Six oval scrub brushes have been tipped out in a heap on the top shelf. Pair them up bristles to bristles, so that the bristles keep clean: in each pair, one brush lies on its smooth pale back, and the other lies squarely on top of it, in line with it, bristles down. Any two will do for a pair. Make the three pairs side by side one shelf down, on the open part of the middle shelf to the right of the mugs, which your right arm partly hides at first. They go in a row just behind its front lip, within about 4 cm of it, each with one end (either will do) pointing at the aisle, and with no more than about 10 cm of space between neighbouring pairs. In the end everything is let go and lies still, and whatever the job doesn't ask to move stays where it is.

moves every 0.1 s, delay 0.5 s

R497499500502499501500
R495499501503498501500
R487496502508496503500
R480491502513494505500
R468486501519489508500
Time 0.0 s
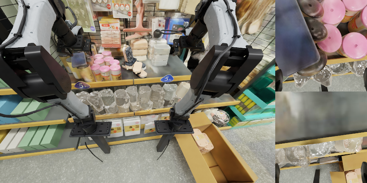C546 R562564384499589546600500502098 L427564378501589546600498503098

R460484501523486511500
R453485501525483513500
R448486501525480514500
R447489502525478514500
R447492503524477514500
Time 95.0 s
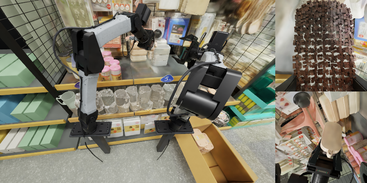C546 R556558394441512580474591467096 L527564413562560551537421549051

L518489467500518490490
L515495474499514493490
L510496479499510495490
L508497482499507497490
L506498485499506498490
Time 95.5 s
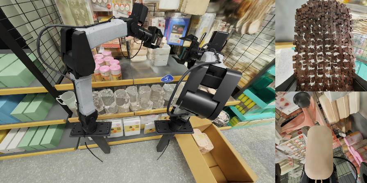C546 R556558394441512580474591467096 L537556402587539532527411535051

L505498486500505498490
L505498487500504498490
L505499488500504498490
L505499487500504498490
L505498488500504498490
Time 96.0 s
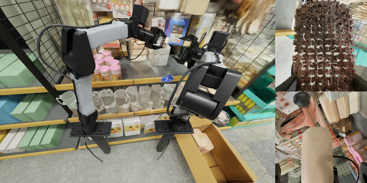C546 R556558394441512580474591467096 L540555399591535524526409534051

L504498487500504498490
L504497488500504498490
L504497487500504498490
L504496488500504498490
L504497488500504498490
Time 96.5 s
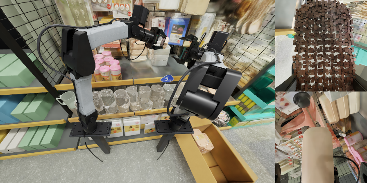C546 R556558394441512580474591467096 L540555398591535524526409534051

L504497488500504498490
R496500506501499500500 L504497488500504498490
R491499511501497500500 L504497488500504498490
R484502518499496502500 L504497488500504498490
R481504524497497503500 L504496489500503498490
R479503526497499504500 L502494491
R480502526497501504500 L500493494
R484501523497502504500 L498492496
R488502521496503503500 L498492496
R493501516497504503500 L498492496
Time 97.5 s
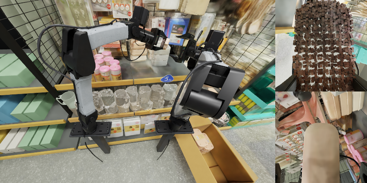C546 R550557398436510576478593469096 L541556397592535521527410534051

R497498513498504502500 L498491496
R502497508499504501500 L498491497
R505498505498504501500 L498491497
R505498504499503501500 L498491496
R504497503 L498491496
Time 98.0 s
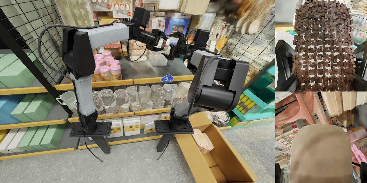C546 R541558405434509574476592468096 L542557396592535520527410534051

R503497503 L498491497
R503497502 L498491497
R503497502 L498491497
R503497502 L498490497
R503497502 L498491497
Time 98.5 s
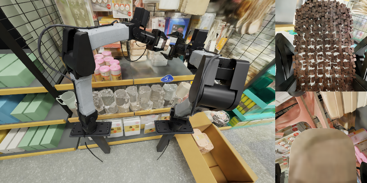C546 R541558406436509576475591468096 L542557396592535520527410534051

R503497502 L498491497
R503497502 L498491497
R503497502 L498491497
R503497502 L498491497
R503497502 L498491497
R502497502 L498491497
R501497502 L498491497
R501497502 L498491497
R506500502 L498491497
R510503502 L498492497
R508503501 L499495498
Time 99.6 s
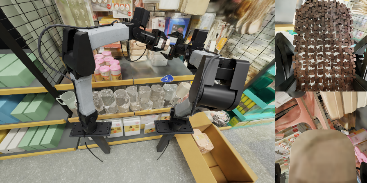C546 R541558406436509576474591467096 L542557396592535520527410534051

R505504501
R501503500499498500460
R501503500499498500460
R501503499499498500460
R500503499500498500460
R500503499500498500460
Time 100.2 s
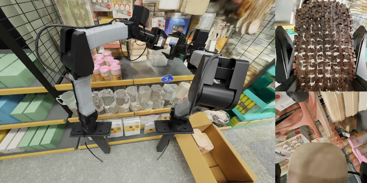C546 R543558407438509578474591469096 L541554395592533520525409533051

R500503499499498500460
R500503499499498500460
R500503499499498500460
R500503499 L500501500500500501540
R500503499 L500501500500500501540
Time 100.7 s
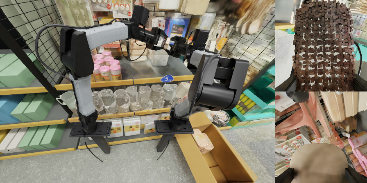C546 R543558407438509578474591469052 L541554395592533520525409533051

R500503499 L500500500500500500537
R500502499 L500500501500500500508
hold
hold
hold
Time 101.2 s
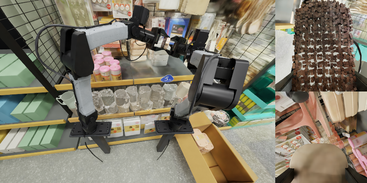C546 R543559407438509578473591468052 L541554395592533520525409533088

hold
R504501498 L496499499
R508501497 L492498498
R519503494 L480494496
R526505490 L470491492
